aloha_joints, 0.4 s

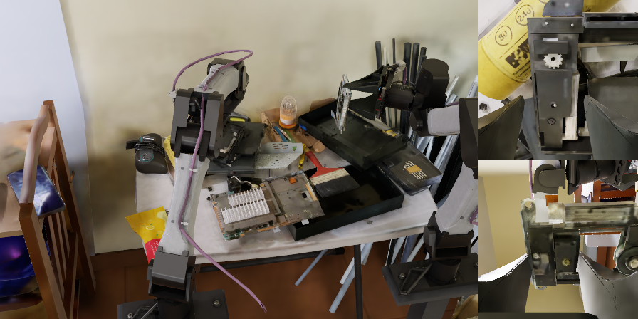R joints -6 80 41 44 -66 94, 330 -156 284, 50 86 3, 0 3 -100, 44. L joints -23 136 125 -78 -33 -85, 448 165 78, 21 49 -84, 89 -46 -4, 58. Camera -663 266 967, 76 -13 -64, -17 -99 0
[-0.407, 2.382, 2.179, -1.366, -0.569, -1.490, 0.66, -0.107, 1.403, 0.709, 0.764, -1.150, 1.647, 0.51]

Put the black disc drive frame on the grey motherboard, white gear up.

[-0.408, 2.377, 2.163, -1.355, -0.569, -1.491, 0.17, -0.107, 1.403, 0.709, 0.764, -1.150, 1.647, 0.00]
